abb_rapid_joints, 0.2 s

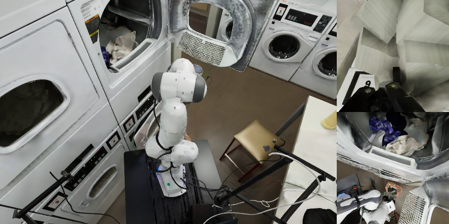R joints -19 10 -2 -136 37 156 -97, 524 -193 1217, 31 12 -94, -64 76 -11, 50. Camera -351 84 2283, 56 -11 -82, -19 -98 0
MoveAbsJ [-19.4,10.0,-2.3,-135.8,36.9,156.1,-96.9], vmax, fine, tool0;
g_MoveTo 49.6;

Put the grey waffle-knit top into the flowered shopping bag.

MoveAbsJ [-19.6,14.9,-1.6,-133.9,38.1,158.8,-100.1], vmax, fine, tool0;
g_MoveTo 10.7;
